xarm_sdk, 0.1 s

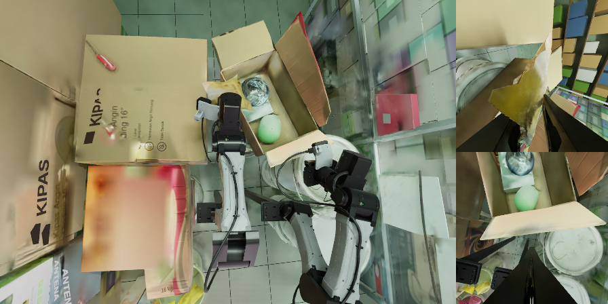R 190 -148 1171, 44 8 -90, 23 -97 3, 0. L 412 131 1167, 76 -3 -65, 65 -5 76, 30. Camera 148 187 1840, 12 -9 -99, 0 -100 9
right.set_servo_cartesian([190.5, -147.5, 1171.3, 178.4, -26.3, 14.0])
right.set_gripper_position(0)
left.set_servo_cartesian([411.6, 130.7, 1167.1, 130.4, -1.4, 86.8])
left.set_gripper_position(259)

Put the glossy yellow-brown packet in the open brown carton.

right.set_servo_cartesian([187.5, -145.1, 1158.2, 180.1, -25.6, 14.7])
left.set_servo_cartesian([435.6, 103.2, 1155.1, 132.4, -3.8, 89.7])
left.set_gripper_position(227)
